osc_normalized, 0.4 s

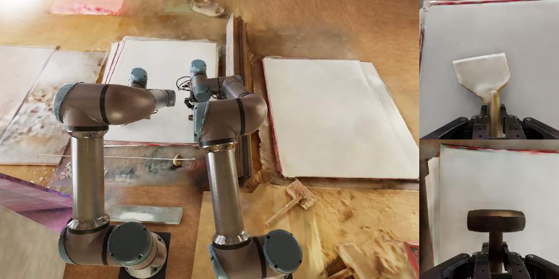R 749 96 78, -2 6 -100, -1 100 6, 22. L 706 422 67, 0 25 -97, 100 -5 -1, 21. Camera -138 -9 1108, 56 2 -83, 5 -100 1

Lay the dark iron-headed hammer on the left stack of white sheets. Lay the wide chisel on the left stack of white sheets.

[-0.001, 0.000, -0.029, 0.005, 0.002, 0.002, -0.14, -0.003, 0.000, -0.031, -0.004, 0.000, 0.000, -0.13]
